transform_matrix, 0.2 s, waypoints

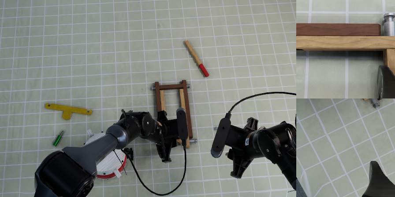R 213 -178 159, 15 18 -97, 92 -40 7, 20. L 281 -52 15, 1 -50 -87, -100 -3 1, 12. Camera -5 42 1074, 37 -2 -93, -4 -100 0
right matrix: 0.373 0.916 0.150 0.213 0.901 -0.396 0.177 -0.178 0.221 0.069 -0.973 0.159; gripper: 0.020
left matrix: 0.029 -1.000 0.009 0.281 -0.868 -0.029 -0.495 -0.052 0.495 0.006 -0.869 0.015; gripper: 0.012

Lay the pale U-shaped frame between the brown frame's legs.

right matrix: 0.370 0.917 0.149 0.214 0.903 -0.392 0.177 -0.179 0.221 0.069 -0.973 0.158; gripper: 0.019
left matrix: 0.033 -0.999 0.015 0.282 -0.867 -0.036 -0.497 -0.051 0.497 0.003 -0.868 0.014; gripper: 0.000
